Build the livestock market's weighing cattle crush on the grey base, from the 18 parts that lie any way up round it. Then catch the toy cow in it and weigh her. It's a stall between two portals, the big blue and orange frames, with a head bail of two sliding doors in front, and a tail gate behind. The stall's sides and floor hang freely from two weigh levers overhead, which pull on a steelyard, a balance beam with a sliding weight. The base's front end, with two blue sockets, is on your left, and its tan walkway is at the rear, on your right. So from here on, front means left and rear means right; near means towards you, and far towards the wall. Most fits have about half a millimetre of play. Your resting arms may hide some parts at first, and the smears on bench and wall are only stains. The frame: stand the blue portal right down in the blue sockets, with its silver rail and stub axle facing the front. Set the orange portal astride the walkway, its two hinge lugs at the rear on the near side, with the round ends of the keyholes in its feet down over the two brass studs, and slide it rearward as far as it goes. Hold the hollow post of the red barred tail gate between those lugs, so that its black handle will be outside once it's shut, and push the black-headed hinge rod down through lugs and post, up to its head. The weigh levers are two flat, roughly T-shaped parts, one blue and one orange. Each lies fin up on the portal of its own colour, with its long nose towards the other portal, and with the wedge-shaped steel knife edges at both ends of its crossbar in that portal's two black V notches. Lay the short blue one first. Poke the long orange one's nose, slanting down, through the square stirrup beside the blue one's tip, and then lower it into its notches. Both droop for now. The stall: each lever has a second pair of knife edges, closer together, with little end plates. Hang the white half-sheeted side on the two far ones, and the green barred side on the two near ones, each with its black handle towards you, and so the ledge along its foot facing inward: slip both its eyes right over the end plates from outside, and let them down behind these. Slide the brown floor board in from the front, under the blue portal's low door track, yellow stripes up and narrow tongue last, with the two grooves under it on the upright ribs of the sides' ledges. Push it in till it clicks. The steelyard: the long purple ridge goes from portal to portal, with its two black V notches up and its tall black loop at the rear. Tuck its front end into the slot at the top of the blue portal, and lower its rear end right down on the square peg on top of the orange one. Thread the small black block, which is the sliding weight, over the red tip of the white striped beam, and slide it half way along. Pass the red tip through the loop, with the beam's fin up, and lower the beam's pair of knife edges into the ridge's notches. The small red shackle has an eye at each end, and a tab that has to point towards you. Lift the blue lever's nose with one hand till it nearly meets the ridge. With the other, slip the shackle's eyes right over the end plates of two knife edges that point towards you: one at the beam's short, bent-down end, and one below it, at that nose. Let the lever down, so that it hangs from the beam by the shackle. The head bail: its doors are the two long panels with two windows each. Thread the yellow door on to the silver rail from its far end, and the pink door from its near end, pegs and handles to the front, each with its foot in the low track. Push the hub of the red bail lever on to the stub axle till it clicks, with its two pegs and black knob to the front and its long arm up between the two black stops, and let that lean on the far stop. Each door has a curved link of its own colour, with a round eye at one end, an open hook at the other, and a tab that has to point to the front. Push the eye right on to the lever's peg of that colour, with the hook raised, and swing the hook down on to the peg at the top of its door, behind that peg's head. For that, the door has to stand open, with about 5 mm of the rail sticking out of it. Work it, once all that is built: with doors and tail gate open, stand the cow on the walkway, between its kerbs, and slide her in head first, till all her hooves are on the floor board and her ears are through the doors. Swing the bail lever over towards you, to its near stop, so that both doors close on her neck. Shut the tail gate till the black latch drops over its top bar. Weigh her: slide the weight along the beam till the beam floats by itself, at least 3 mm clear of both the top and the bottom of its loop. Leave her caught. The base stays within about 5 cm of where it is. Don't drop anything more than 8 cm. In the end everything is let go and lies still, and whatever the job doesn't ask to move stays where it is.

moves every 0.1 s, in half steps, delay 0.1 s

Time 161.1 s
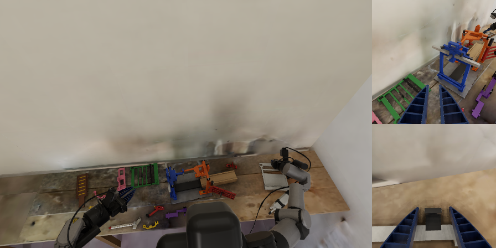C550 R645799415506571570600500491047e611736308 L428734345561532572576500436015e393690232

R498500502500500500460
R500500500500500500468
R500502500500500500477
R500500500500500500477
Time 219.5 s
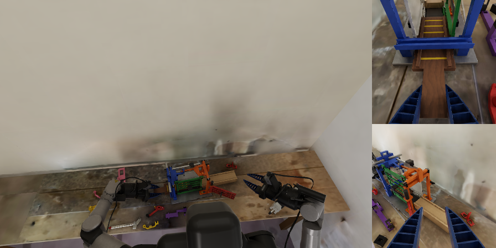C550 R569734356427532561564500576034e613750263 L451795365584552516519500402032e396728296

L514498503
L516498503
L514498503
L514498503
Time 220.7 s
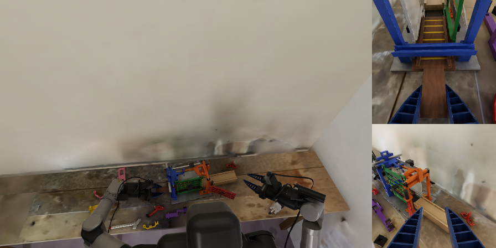C550 R569734356427532561564500576034e613750263 L455796366584552516519500402032e397728296

L514498503
L516498503
L516498503
L514498503
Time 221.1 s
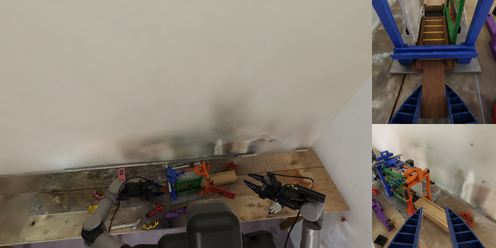C550 R569734356427532561564500576034e613750263 L456796366584552516519500402032e397728297

L516496503
L516496503
L514498503
L514498503
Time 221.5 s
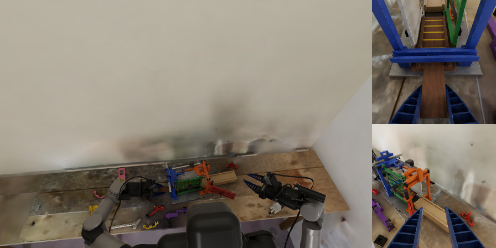C550 R569734356427532561564500576034e613750263 L458796366584552516519500402032e397729297

L516498503
L514498503
L512498503
L514496503
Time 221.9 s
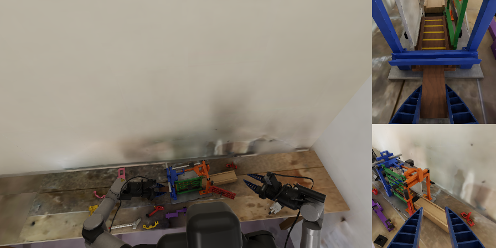C550 R569734356427532561564500576034e613750263 L459796367584552516519500402032e397729297

L514496503
L514498503
L516498503
L516498503
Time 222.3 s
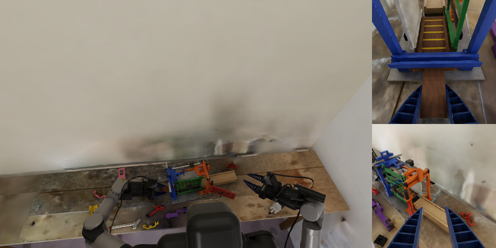C550 R569734356427532561564500576034e613750263 L460796367584552516519500402032e398729297

L514496503
L514496501
L516498503
L514498503
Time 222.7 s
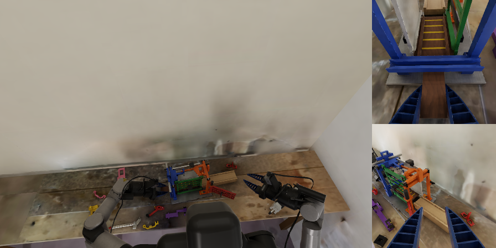C550 R569734356427532561564500576034e613750263 L462796367584552516519500402032e398729298

L512498503
L512496501
L514496501
L514498503
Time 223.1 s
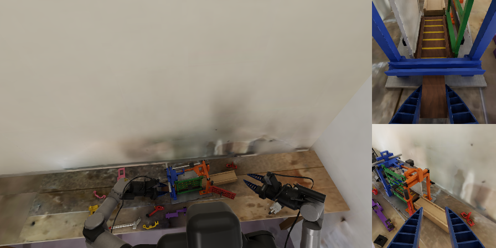C550 R569734356427532561564500576034e613750263 L463796367584552516519500402032e398729298

L514498503
L514498503
L514496503
L516498503
